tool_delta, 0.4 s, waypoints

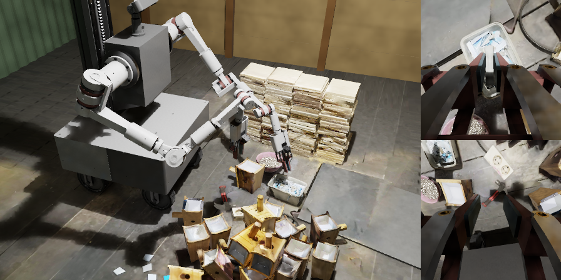R 125 1073 1458, 3 100 10, -64 9 -76, 33. L 382 1247 1570, 29 90 -32, -83 7 -55, 11. Camera 1412, 0 56 83, 100 0 0

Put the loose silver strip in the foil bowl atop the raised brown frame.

R497497501499501500501 L488515433496500511489
